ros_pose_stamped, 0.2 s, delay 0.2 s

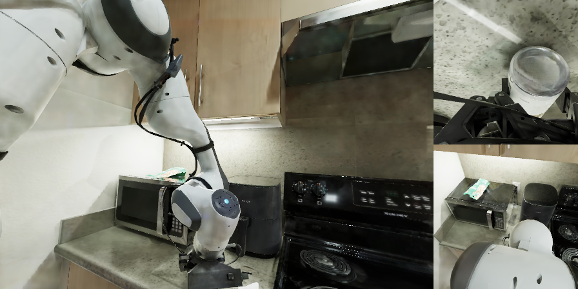R 509 -36 26, 45 42 -79, -62 79 7, 53. Camera -25 -306 391, 92 38 8, 37 -93 4
pose: {position: {x: 0.5091, y: -0.0362, z: 0.0263}, orientation: {x: -0.298, y: 0.897, z: 0.136, w: 0.298}}
gripper: {position: 0.0526}

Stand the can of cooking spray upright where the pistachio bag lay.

pose: {position: {x: 0.5064, y: -0.0367, z: 0.0254}, orientation: {x: -0.297, y: 0.898, z: 0.136, w: 0.294}}
gripper: {position: 0.0121}
